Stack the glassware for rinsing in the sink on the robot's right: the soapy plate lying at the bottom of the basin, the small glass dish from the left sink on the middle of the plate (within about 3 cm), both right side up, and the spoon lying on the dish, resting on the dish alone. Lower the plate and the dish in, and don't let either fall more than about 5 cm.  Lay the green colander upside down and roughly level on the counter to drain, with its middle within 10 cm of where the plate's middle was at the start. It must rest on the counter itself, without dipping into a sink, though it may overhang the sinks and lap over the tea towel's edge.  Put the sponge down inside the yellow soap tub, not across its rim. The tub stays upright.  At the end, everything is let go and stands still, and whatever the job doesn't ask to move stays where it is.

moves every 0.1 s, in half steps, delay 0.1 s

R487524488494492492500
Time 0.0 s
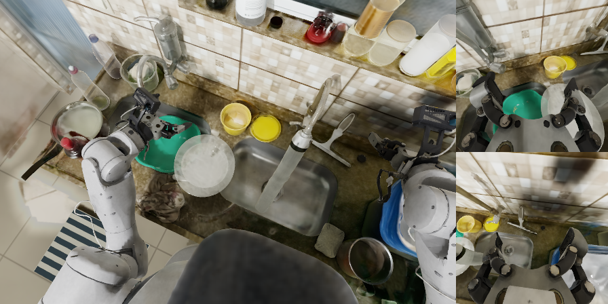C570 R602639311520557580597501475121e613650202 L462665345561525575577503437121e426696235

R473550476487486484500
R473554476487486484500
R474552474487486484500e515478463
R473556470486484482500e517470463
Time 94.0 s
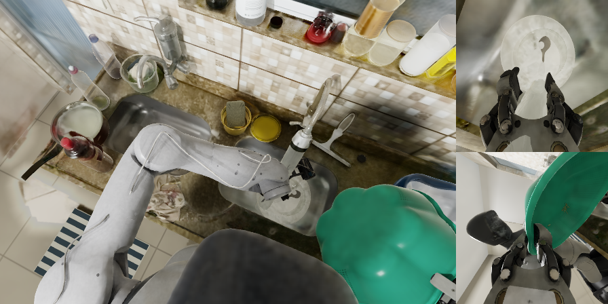C570 R581611238422501563516597518006e599636131 L549723297533593514536501407047e458628297

R477512512499496503495 L463472504499498498500
R452524524498492505495 L448466506499496498500
R436532528495486509495 L440458512
R459522517496490506495 L463472504e453490506
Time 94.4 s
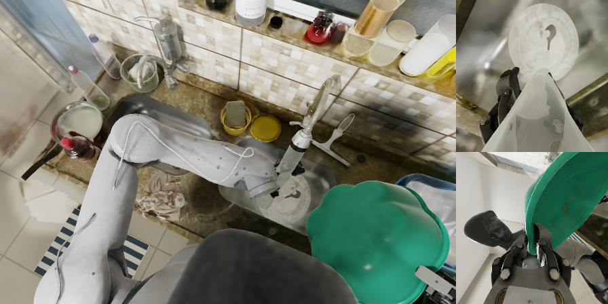C570 R575614241420500560513597518006e600635132 L540717298534593514538500407047e447623300

R459522517496490506495 L459474506502496499500e452494504
R450526525496490506495 L448470504
R438534528495486509495 L437464509500496500500
R459522517498490505495 L460476508
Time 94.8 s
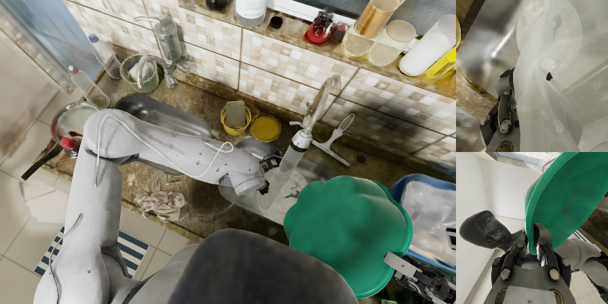C570 R566618246416497555508598516006e603634136 L530711300534593516540501408047e436620301

R459522517495492504495 L457480507
R450526525496490506495 L441476509500498500500
R435534527495486509495 L431472517500494500500e424492488
R457524516496490506495 L456482509e451500490
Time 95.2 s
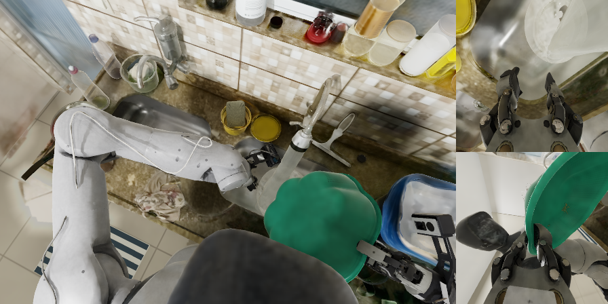C570 R556624251413494549501599514006e607633142 L518705303534593517542501409047e423617299

R459524515495490504495 L458486509498498501500
R450528525496490506495 L442486511497498503500
R437532526495486509495 L430482520498494505500
R456522514498490505495 L455488512
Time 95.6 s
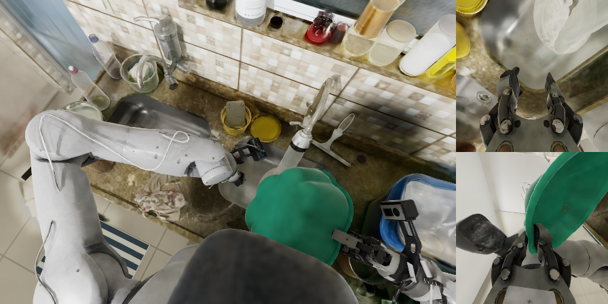C570 R548628255411492544497599512006e611632149 L509703305532593516544500410047e414616297

R457522517497490503495 L456492514500498504500
R450528527496488506495 L440492516498498505500
R441534531494486507495 L429490523498494505500e438510471
R460522519495490504495 L456494514e459512480
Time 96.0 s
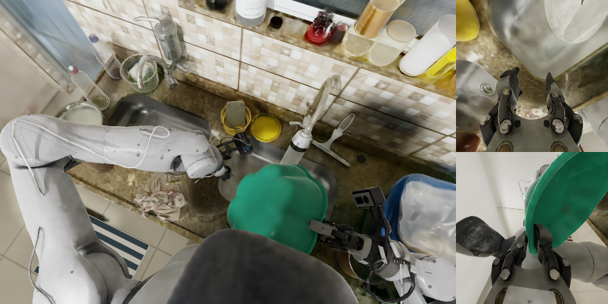C570 R539633260408489538492599509006e616632160 L497701308529594515546500411047e405615293

R462522522497498503495 L459496510498496501506
R456526535497506503495 L441494514497498503506
R445532535494504502495 L428492521498494505500
R462520518 L456494514
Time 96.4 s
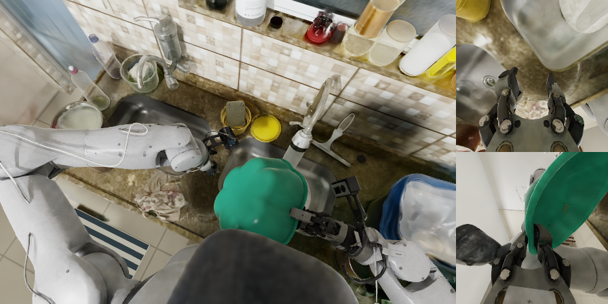C570 R531638267409488539490599507006e618633170 L486700311526595515548500412053e395616288

R464520523497506499495 L456494514499498503500
R458526541497518497495 L441492515497498503500
R447528539497518497495 L429490523498494505500
R463516520497508499495 L455494516499494503500
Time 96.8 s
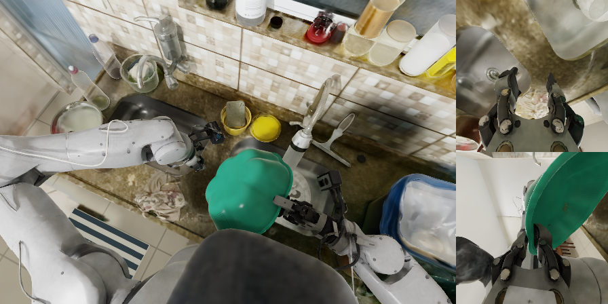C570 R524643275413491548492600505006e619635178 L475699315524596514550500413053e388617282

R465516521498508501495e498520533 L457494516499496503500e475514476
R460524540497516499495e496526547 L442492517498496505500
R450530542495516498495 L430492524498494505500
R463516521497508499495 L457496516
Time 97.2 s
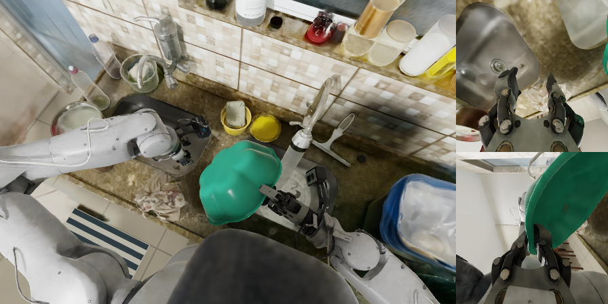C570 R517648283419493558494600504006e618638187 L464698318521597513552500415053e382619276

R463516521497510499495 L457494516499496503506
R460524540497516497495 L442492517497496503506
R451526538497514499495 L434492523499492503500
R463518526499510498495 L455494516
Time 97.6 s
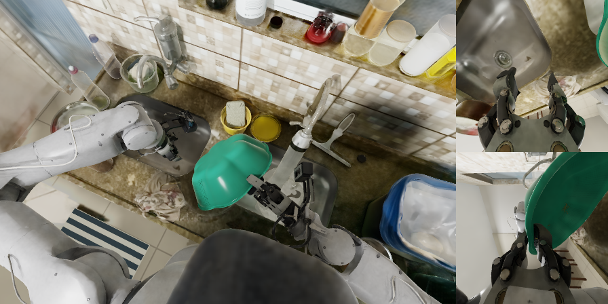C570 R509653291427496568496600502006e616641198 L452696322518598512555500416058e378620271

R469516519497508499495 L464494513499498503500
R472514522497508499495 L464494513499498503500
R473514520499506498495 L466494512499496503500
R479510517500506500495 L473494509
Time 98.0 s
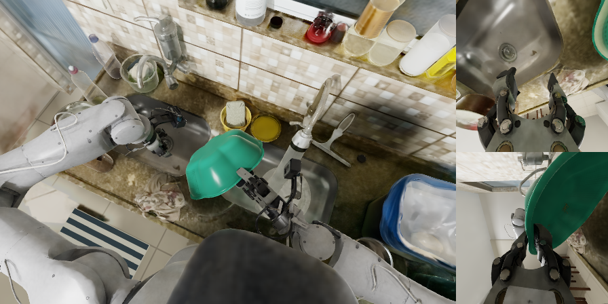C570 R505655295431498572498600501006e613644206 L445696324516598511556500417058e375621267

R484508513500506500495 L480494508
R485506511 L483496507
R486506508499502498495 L485498506501498502500
R489506509499504498495 L485496506
